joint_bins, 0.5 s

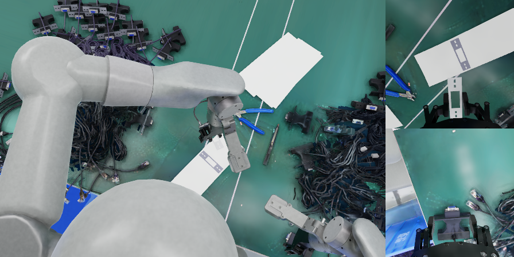R joints -28 70 -3 -132 -4 47 60, 224 -256 86, 6 19 -98, 97 -23 1, 57. L joints -95 13 117 -82 -17 16 -63, 411 23 123, 0 0 -100, -68 73 0, 22. Camera 73 -26 1044, 34 12 -93, 32 -95 0

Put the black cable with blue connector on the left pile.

92 135 159 131 136 114 120 210 118 127 139 123 120 122 135 36
